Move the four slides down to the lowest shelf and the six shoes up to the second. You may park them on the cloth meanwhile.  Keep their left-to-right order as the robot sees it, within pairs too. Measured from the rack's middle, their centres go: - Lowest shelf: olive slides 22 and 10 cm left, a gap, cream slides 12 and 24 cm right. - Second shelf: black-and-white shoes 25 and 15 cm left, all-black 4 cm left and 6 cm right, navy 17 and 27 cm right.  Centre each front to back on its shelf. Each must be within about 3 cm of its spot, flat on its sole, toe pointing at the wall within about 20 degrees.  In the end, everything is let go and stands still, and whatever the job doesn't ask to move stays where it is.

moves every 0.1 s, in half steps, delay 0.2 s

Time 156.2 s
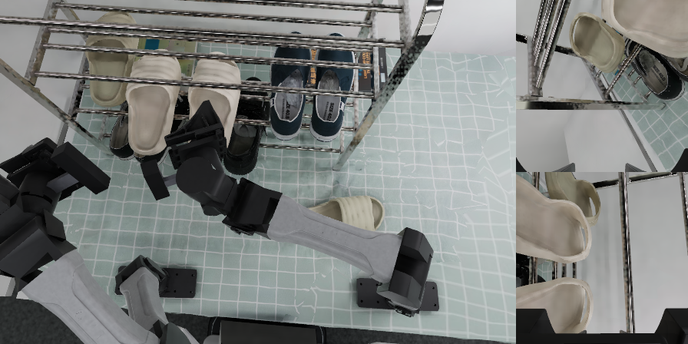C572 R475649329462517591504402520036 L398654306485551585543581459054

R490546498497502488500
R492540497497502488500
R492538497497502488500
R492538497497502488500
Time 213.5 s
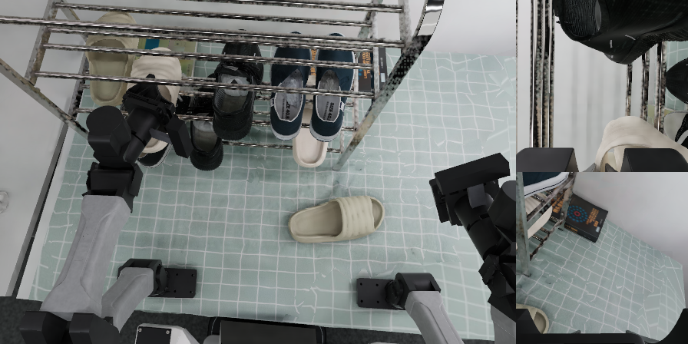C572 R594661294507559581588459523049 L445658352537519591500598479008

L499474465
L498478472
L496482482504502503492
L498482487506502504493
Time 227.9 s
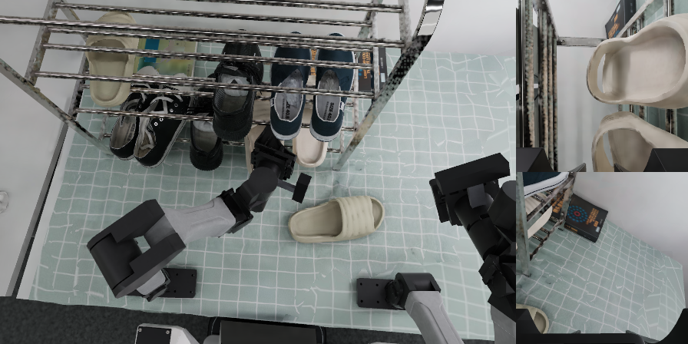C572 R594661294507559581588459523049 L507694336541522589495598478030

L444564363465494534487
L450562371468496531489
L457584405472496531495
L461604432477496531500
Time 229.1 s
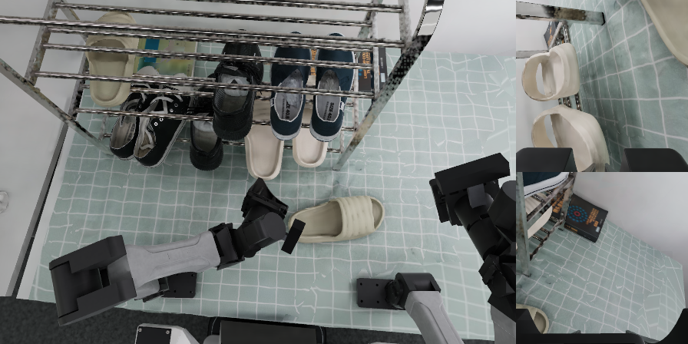C572 R594661294507559581588459523049 L502708310538551577479586453009

L523508549504508503500
L519512544504506503500
L509518529501504506500
L501526515500502509500
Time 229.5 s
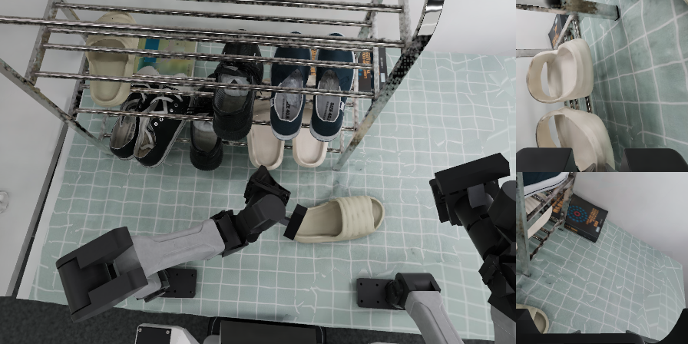C572 R594661294507559581588459523049 L503707318539550577480586454009

L503526505500502509500
L502526504500502509500
L502524504500502509500
L502524504500502509500
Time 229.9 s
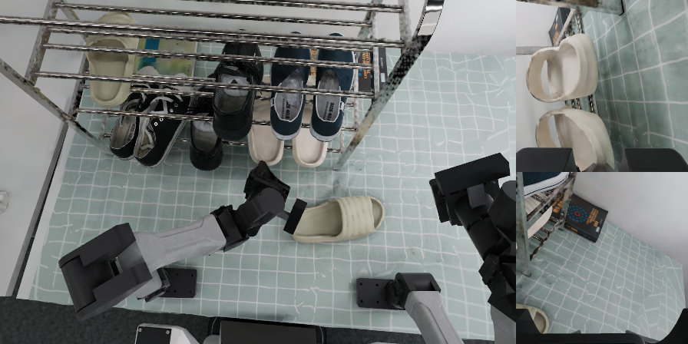C572 R594661294507559581588459523049 L503707320538550577480586454009

L502524504500502509500
L502524504500502509500
L502524504500502509500
L502524504500502509500
L501522502499502507500
L498518501
L498512501
L498508501
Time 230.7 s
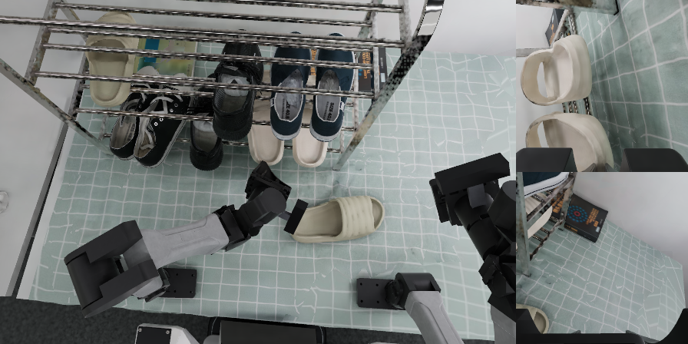C572 R594661294507559581588459523049 L504708320538551577478586454009

L497508499
L497508499
L497508499
L497508499
L497508499
L497508499
L497508499
L497508499
L497508499
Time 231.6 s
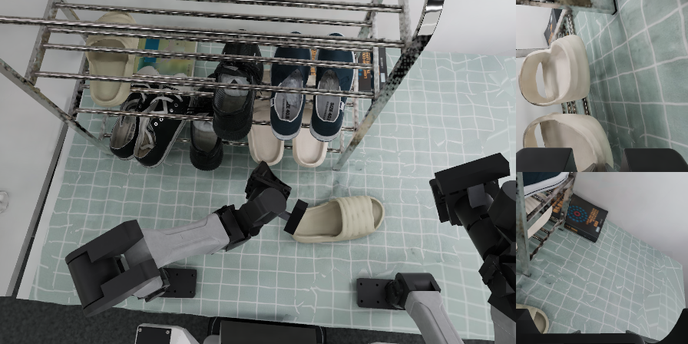C572 R594661294507559581588459523049 L504709320538551577477586454009

L497506499
L497506499
L497506499
L497504499
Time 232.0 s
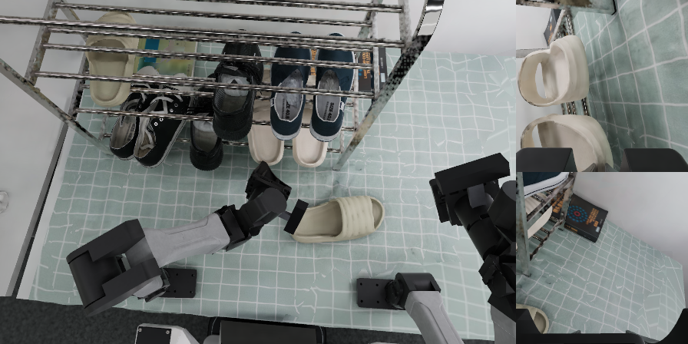C572 R594661294507559581588459523049 L504709320538551577477586454009

L497504499
L497504499
L494500496499500503540
L490498494497498504540
L494488487497498504530
L495480480496498502509
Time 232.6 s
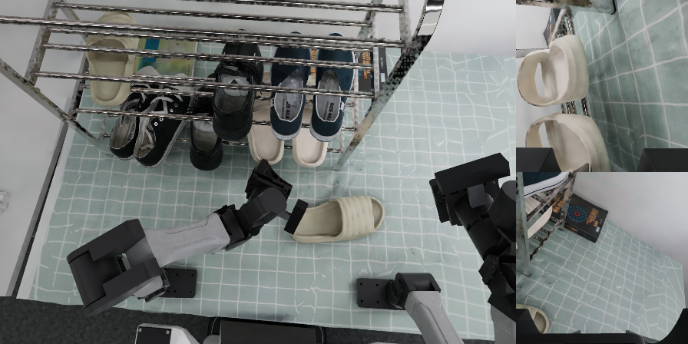C572 R594661294507559581588459523049 L504709320538551577477586454034

L491482462491506504500
L488482446485512505500
L465476435471534509500
L440482429457554516500
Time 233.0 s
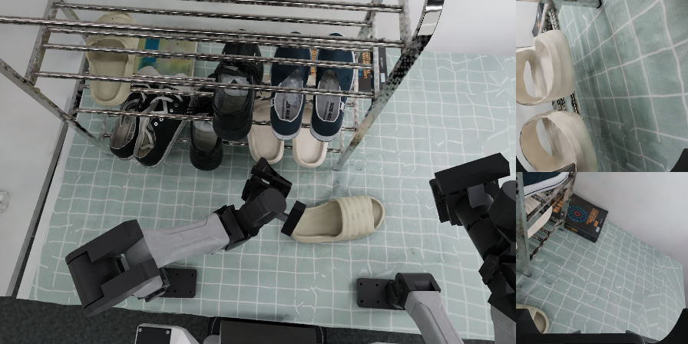C572 R594661294507559581588459523049 L502711319535556575472583451053

L414452439453564504500
L400428448455566493500
L393420447460554477500
L400412443465546463500
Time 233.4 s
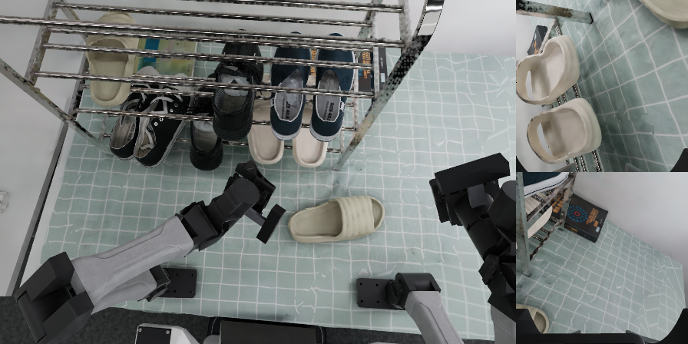C572 R594661294507559581588459523049 L491701315548565559465576445053

L399420450473524457500
L398428457478508453500
L425456467484498466500
L447476481489492476500
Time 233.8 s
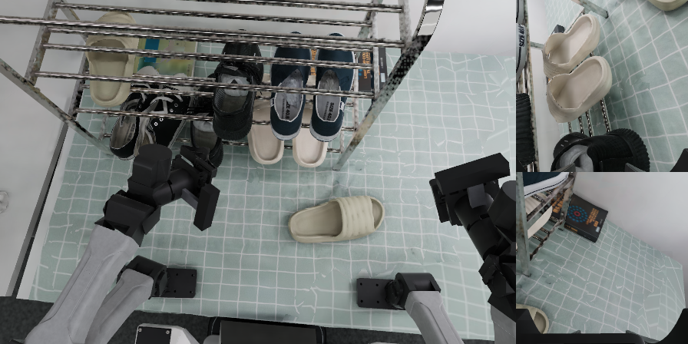C572 R594661294507559581588459523049 L467687316562562549477574437053

L491486480494502487500
L505488482497506493500
L511484486500506496500
L508482489504504498500
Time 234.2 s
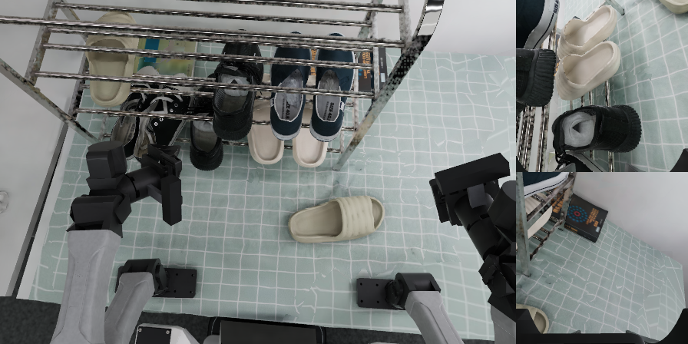C572 R594661294507559581588459523049 L456685316565557550490571431053

L507482492
L506482493
L506482493
L506482493
L506482493
L506482493
L506482493
L504484494
L502488495
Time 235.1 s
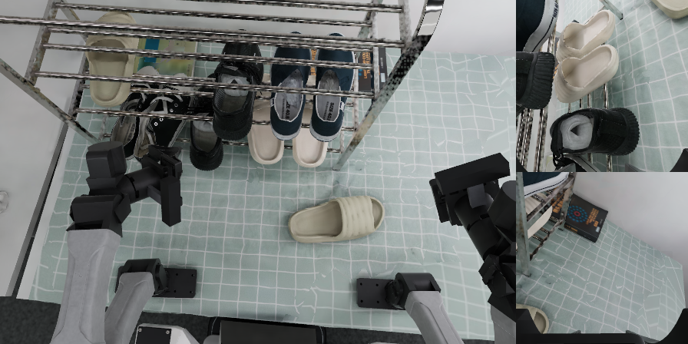C572 R594661294507559581588459523049 L456685315566557549490571430053

L502496495
L503502496
hold
hold
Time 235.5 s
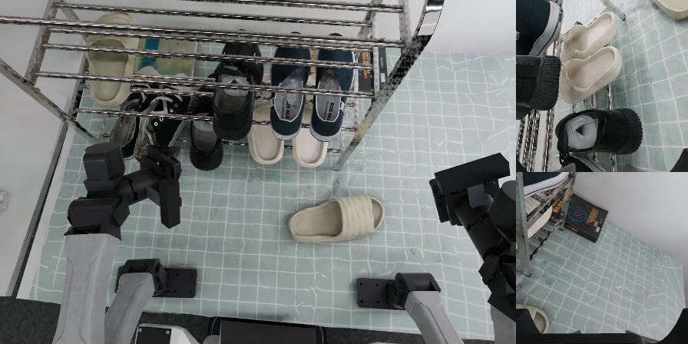C572 R594661294507559581588459523049 L456683315566556550490573432053

hold
L507510514500496500500
L511516528502490499500
L528532544504488498500
L535550556504484500500
L539564555498486501500
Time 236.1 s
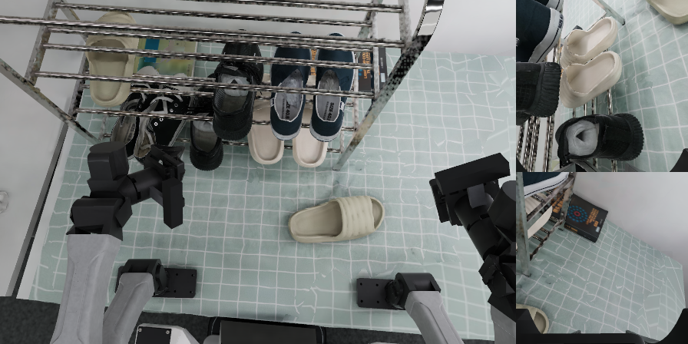C572 R594661294507559581588459523049 L459682315568555549490573433053

L536566554498488501500
L520544543501490502500
L512528530501494502500
L500516520503494501500
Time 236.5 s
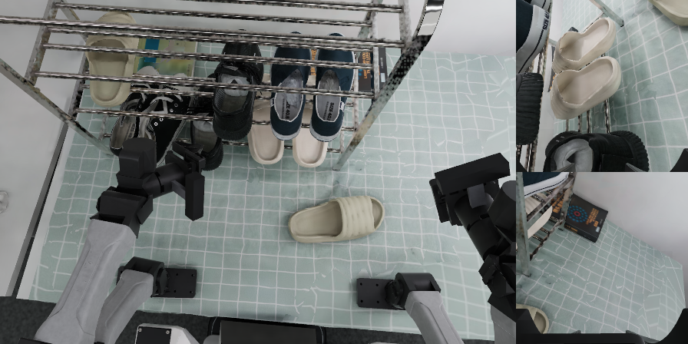C572 R594661294507559581588459523049 L468690319568556547489571431053

L496516515501492502500
L495518513501492502493
L494520512499492503493
L493520512499494503487
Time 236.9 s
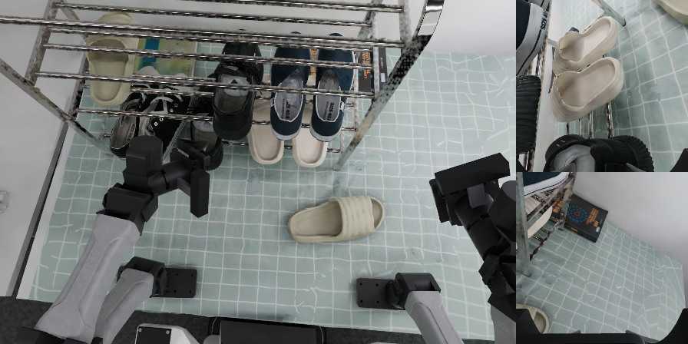C572 R594661294507559581588459523049 L470691321568555547489572432051

L493520512499494503487
L494520510499494503487
L492520511499494503487
L492520511499494503487
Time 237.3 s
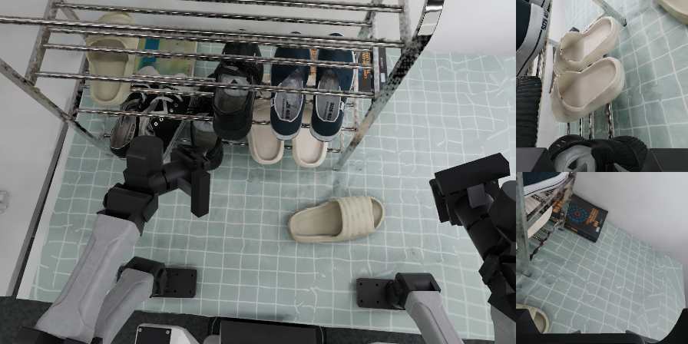C572 R594661294507559581588459523049 L470691321568555548489572432029

L492520511499494503492
L493520512499494503491
L493520512499494503495
L494520510499494503495
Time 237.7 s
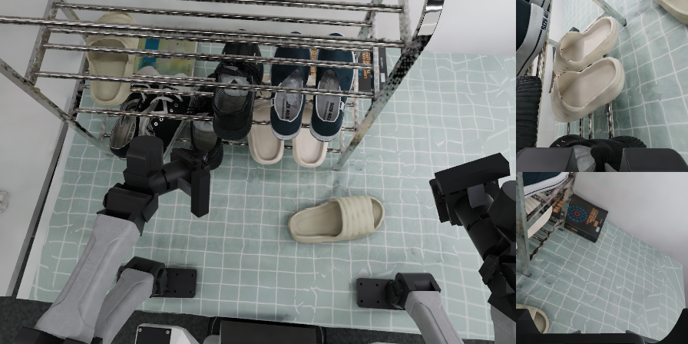C572 R594661294507559581588459523049 L470691321568555548489572432008

L494520510499494503495
L492520511499494503495
L492520511499494503494
L494520510499494503494
L494520510499494503494
L494520510499494503494
L494520510499494503494
L492520511499494503494
L494520510499494503494
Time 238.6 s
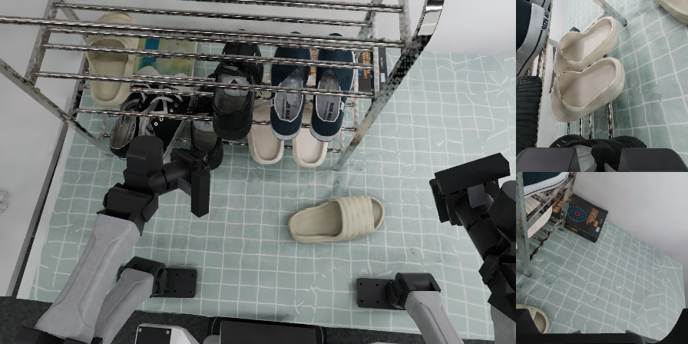C572 R594661294507559581588459523049 L470691321568555548489572432006

L494520507
L494520505497496504494
L494520505497496504494
L493520503498496505494
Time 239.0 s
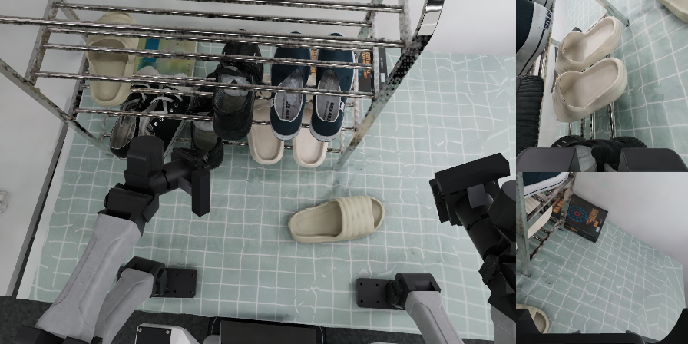C572 R594661294507559581588459523049 L470691322569554549490573432006

L493514503
L494508501499498503494
L495502498
L496496497
L496490497501500502494
L497486495
L497480495503502501494
L497478488
L497476484
L496476482501498502494
L494480478
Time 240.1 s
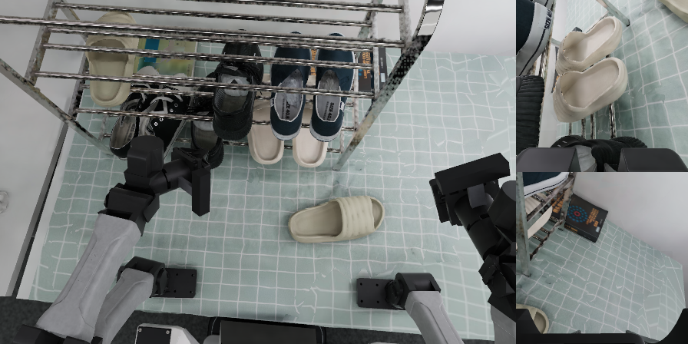C572 R594661294507559581588459523049 L470691322569554549491573432006

L496484478501500502494
L497488475
L498490477500502500494
L499492478
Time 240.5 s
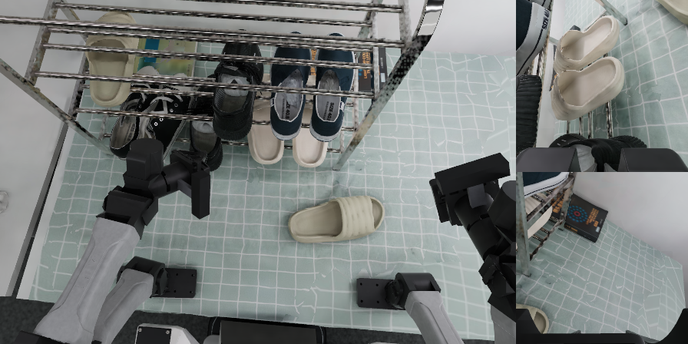C572 R594661294507559581588459523049 L469690320567555549490572431006

L499492483
L500490487
L500490487
L500490487
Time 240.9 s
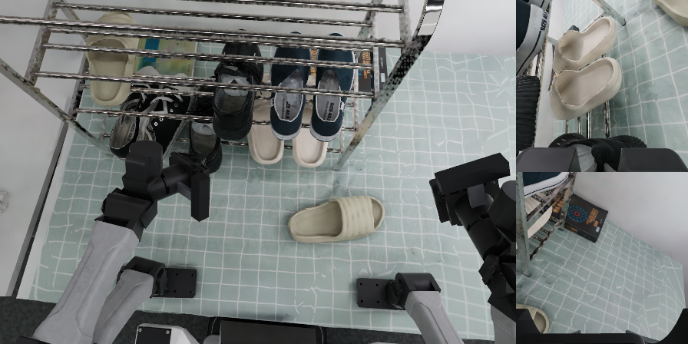C572 R594661294507559581588459523049 L469690319567556549490572431006

L500490487
L500490487
L500490487
L500490491
L502492495
L504494498
L503494501
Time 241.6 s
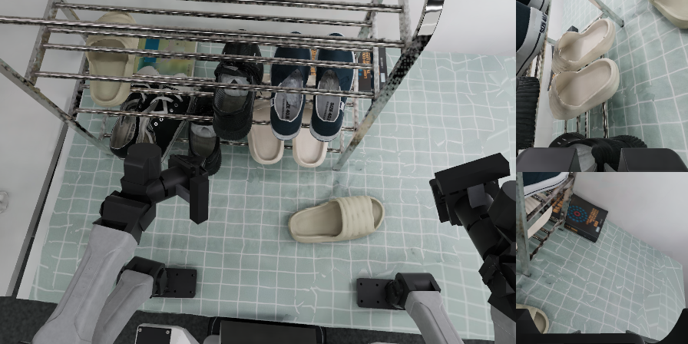C572 R594661294507559581588459523049 L469690317567556549490572431006

L503494501
L503494501
L503494501
L503494501
L503494501
L503494501
L504494500
L504494500
L503494501
L503494501
L503494501
L504494500
L504494500
L504494500
L503494501
L503494501
L503496496504502498495
L501496493
L501498488
L499504485
L500508482500500500495
L500510480
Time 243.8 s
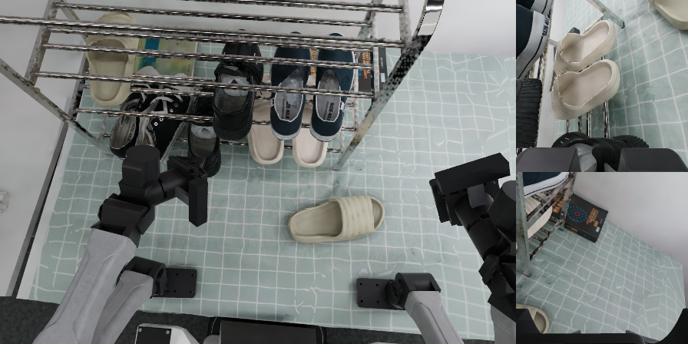C572 R594661294507559581588459523049 L469689316567555549490573432006

L500510480
L499510483
L497508484
L496508482
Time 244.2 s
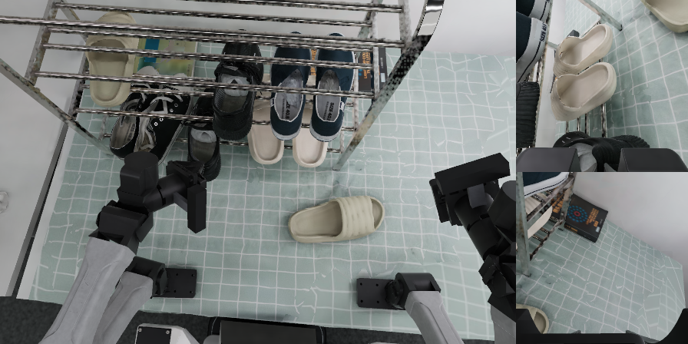C572 R594661294507559581588459523049 L468689313568554550490574433006

L498504487500498500495
L500500496503500501495
hold
L500504504
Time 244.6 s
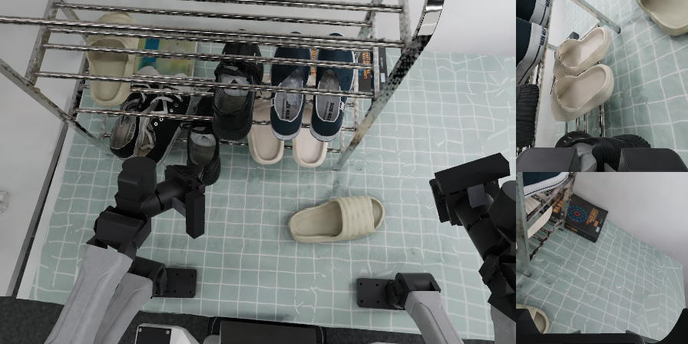C572 R594661294507559581588459523049 L468688311568554550490574433006

L500504504
L500504504
L500504504
L500504504
L500504504
L500504504
L500504504
L500504504
L500504504
L498504505
L498502505
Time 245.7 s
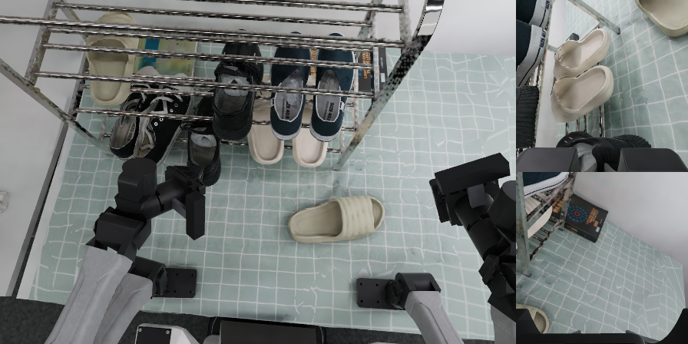C572 R594661294507559581588459523049 L468688311568554549490574434006

L498502505
L498502505
L498502505
L498502505
L496500506
L496500506502498499514
L496500506502498499495
L496500506502498499495
L500500500500500500494
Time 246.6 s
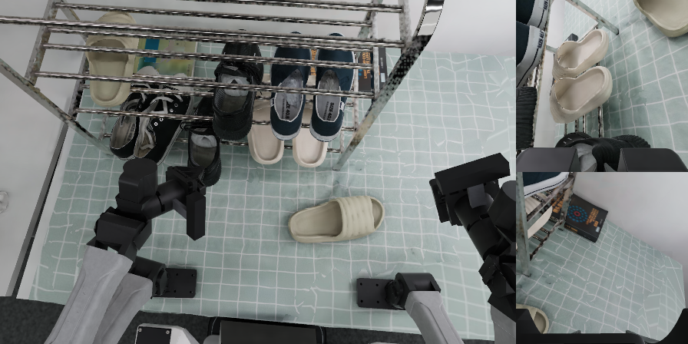C572 R594661294507559581588459523049 L469689310569554549490574433007

L500500500500500500495
L500500500500500500495
L498500501500500500495
L500500500500500500514
L500500500500500500495
L500500500500500500495
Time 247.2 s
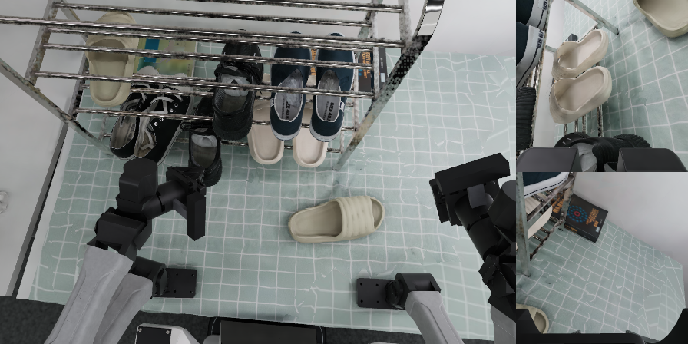C572 R594661294507559581588459523049 L469689310569554549490574433005

L500500500500500500495
hold
hold
hold
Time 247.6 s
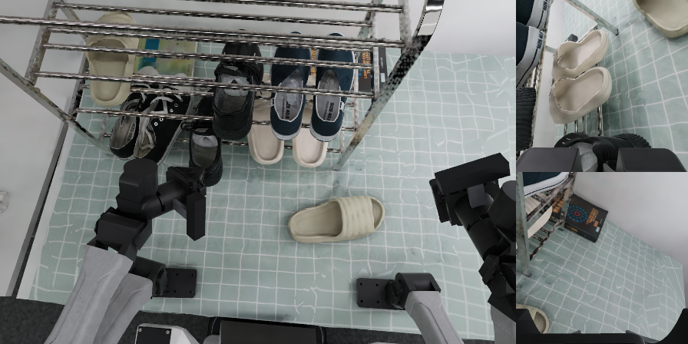C572 R594661294507559581588459523049 L469689310569554549490574433005

hold
L499506503
L499512503
L499510503502500499518
L500506504502500499518
L500500504503498501515
L497504499
L496510495
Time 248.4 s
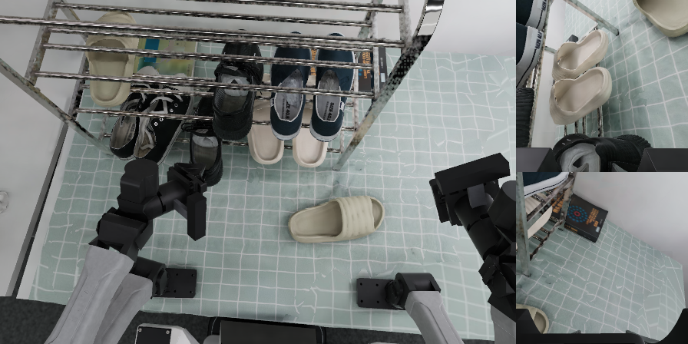C572 R594661294507559581588459523049 L469689311569552549490575435024

L496510495
L496510495
L495514494493500503500
L493520494491500504500
L492522493487500506500
L489526492481500507500
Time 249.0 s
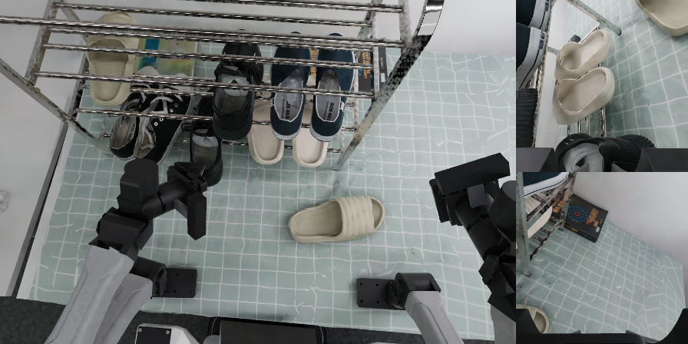C572 R594661294507559581588459523049 L469689311569552550490576436023

L490522494481502507500
L491516495483500506500
L492510493486500502500
L491512495488496503500
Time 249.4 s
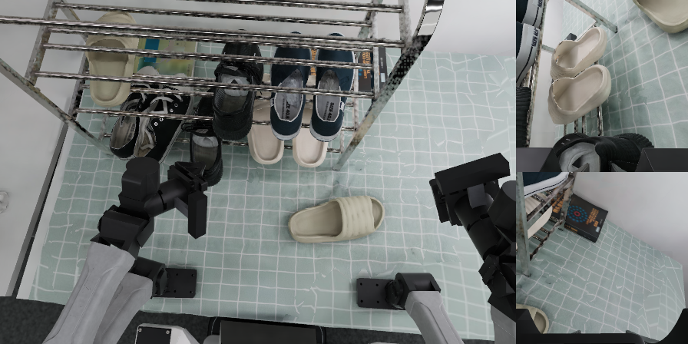C572 R594661294507559581588459523049 L469691312569554548488574434023

L490512494488496503500
L490512494488496503500
L490512494488496503493
L490512494488496503493
L490510494488496503490
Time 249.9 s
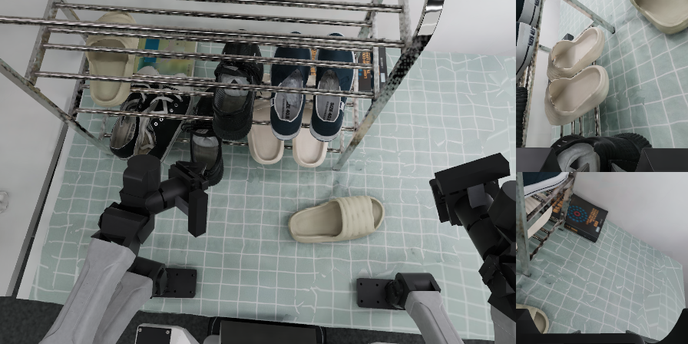C572 R594661294507559581588459523049 L469691312569555547487573433020

L491508495490496502491
L491504495494496501494
L493498499496496502495
L493498499496496502495
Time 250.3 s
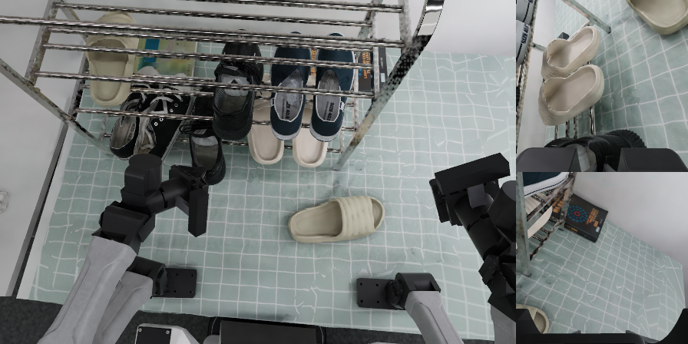C572 R594661294507559581588459523049 L469693311569557545487571431006

L493498499496496502495
L493498499496496502514
L493498499496496502495
L493498499496496500495
L496500495497498499495
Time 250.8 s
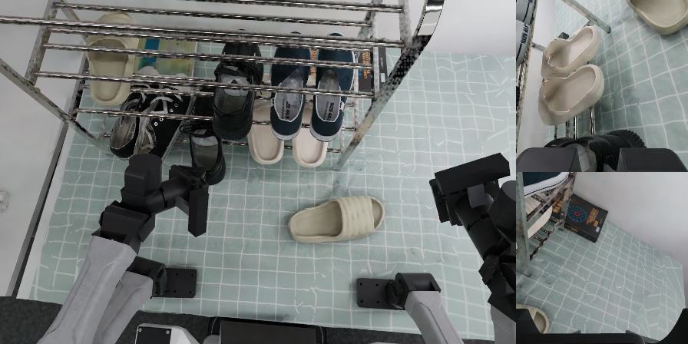C572 R594661294507559581588459523049 L469693311568558545487571430007

L496502497497498499496
L498502496
L498502496
L498502496497498499514
L498502496497498499496
L496502497497498499495
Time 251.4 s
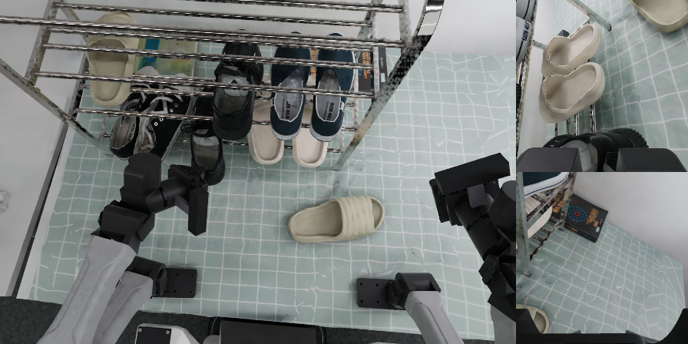C572 R594661294507559581588459523049 L469692312567558546487570430005

L498502496497500499495
L498502496497500499495
hold
hold
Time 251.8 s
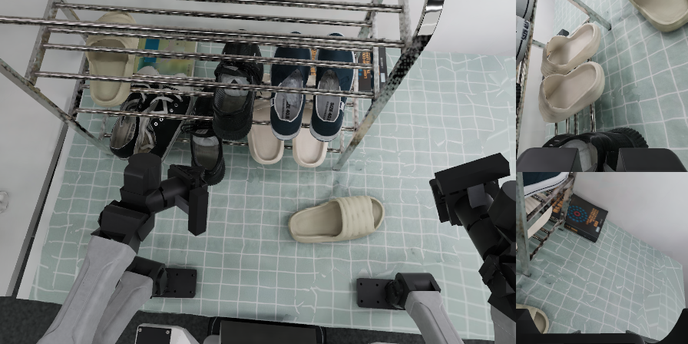C572 R594661294507559581588459523049 L468692312567558546487570430005

L498500496497500499514
L499502498497500499496
L501500497499500498495
L503500496499502498495
L503500496499502498495
L504500498
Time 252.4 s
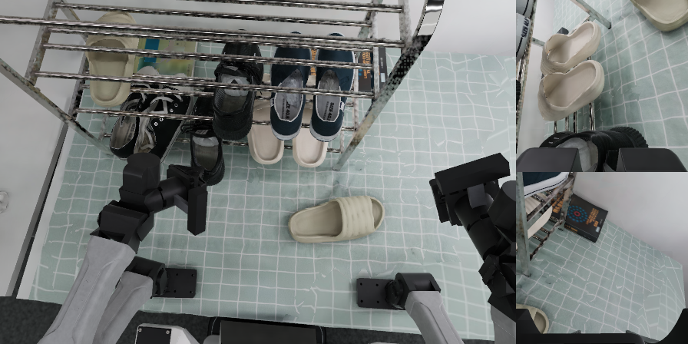C572 R594661294507559581588459523049 L468693312567559546487570429005

L505488496501502497500
L504474494503502496514
L505468491503502496496
L504464489505502497495
L506478488503502496495
L505488491
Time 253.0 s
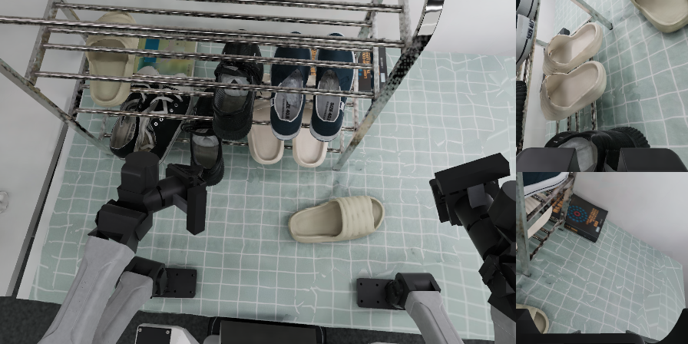C572 R594661294507559581588459523049 L468690311567559546487570429005

L506488495
L507490497
L507490497505502497497
L507490497505502496514
